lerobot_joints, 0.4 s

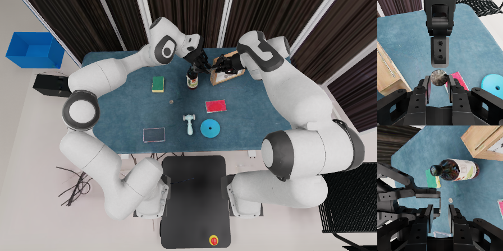R joints -3 0 6 -128 58 127 -65, 553 -95 295, 18 68 -71, -18 -68 -71, 21. L joints 50 57 -82 -108 14 127 30, 566 -51 278, -18 -69 -71, -97 25 1, 23. Camera -6 39 1136, 30 1 -95, 0 -100 -1
{"right_j1.pos": -2.9, "right_j2.pos": -0.5, "right_j3.pos": 5.6, "right_j4.pos": -128.3, "right_j5.pos": 57.6, "right_j6.pos": 126.7, "right_j7.pos": -64.5, "right_grip.pos": 25, "left_j1.pos": 50.3, "left_j2.pos": 56.9, "left_j3.pos": -81.6, "left_j4.pos": -107.9, "left_j5.pos": 13.8, "left_j6.pos": 126.8, "left_j7.pos": 30.5, "left_grip.pos": 27}

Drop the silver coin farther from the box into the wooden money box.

{"right_j1.pos": -1.8, "right_j2.pos": 1.7, "right_j3.pos": 6.5, "right_j4.pos": -127.4, "right_j5.pos": 58.6, "right_j6.pos": 128.7, "right_j7.pos": -64.8, "right_grip.pos": 25, "left_j1.pos": 50.3, "left_j2.pos": 56.8, "left_j3.pos": -81.6, "left_j4.pos": -108.1, "left_j5.pos": 13.9, "left_j6.pos": 126.9, "left_j7.pos": 30.5, "left_grip.pos": 0}
